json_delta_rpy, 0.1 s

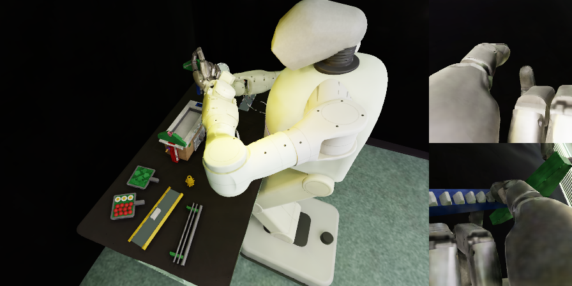R 518 -123 269, 28 87 40, -95 19 26, 20, tips -30 -83 197, -27 -108 198, -15 -76 100, 4 -80 92, 22 -87 79. L 479 -50 451, 30 -54 79, 51 -61 -61, 24, tips -33 88 194, -31 118 193, -12 79 98, 5 80 91, 24 86 80. Camera 148 690 863, 22 -61 -76, -94 -34 0

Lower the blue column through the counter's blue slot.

{"right": {"grip": 0.06}, "left": {"position": {"x": -0.3, "y": -4.3, "z": 0.0}, "rotation": {"roll": -3.8, "pitch": 4.1, "yaw": -1.1}, "grip": 0.27}}
